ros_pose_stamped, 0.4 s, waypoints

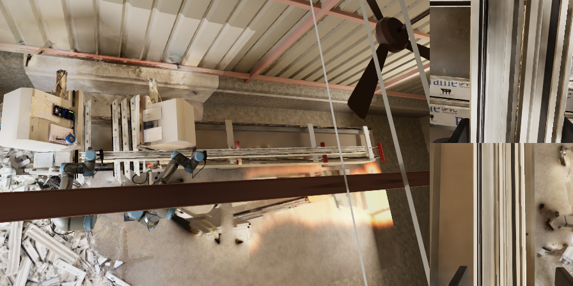R 444 -752 393, 20 -17 -97, -98 0 -20, 87. L 463 93 298, 14 1 -99, -99 -9 -14, 88. Camera -2 -2 2652, 22 -39 -90, -9 -92 38
right_pose: {position: {x: 0.4439, y: -0.7521, z: 0.3932}, orientation: {x: -0.693, y: 0.709, z: -0.131, w: 0.011}}
right_gripper: {position: 0.0867}
left_pose: {position: {x: 0.4628, y: 0.0933, z: 0.2976}, orientation: {x: -0.735, y: 0.674, z: -0.045, w: 0.051}}
left_gripper: {position: 0.0876}

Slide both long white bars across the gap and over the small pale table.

right_gripper: {position: 0.0876}
left_pose: {position: {x: 0.4642, y: -0.0665, z: 0.2936}, orientation: {x: -0.709, y: 0.702, z: -0.050, w: 0.049}}
